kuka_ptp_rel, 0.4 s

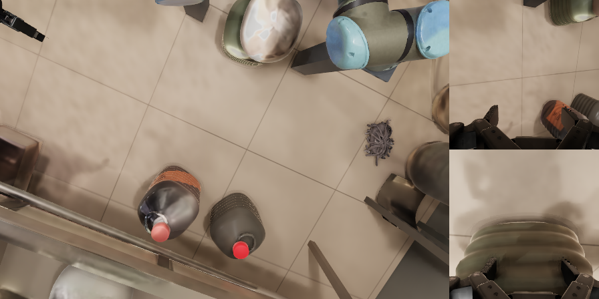R joints 122 14 86 -157 -74 203, 123 20 111, -60 -6 -80, 9 -100 0, 87. L joints 206 -59 114 -129 -71 -65, -402 621 637, -18 -41 -89, 1 -91 42, 87. Camera -314 85 1531, -18 -14 -97, 43 -90 5

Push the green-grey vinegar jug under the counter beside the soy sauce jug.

R: PTP_REL {A1 -0.71, A2 -0.12, A3 -0.51, A4 -1.17, A5 -0.77, A6 -0.26}
R: GRIP(87.6)
L: GRIP(87.1)
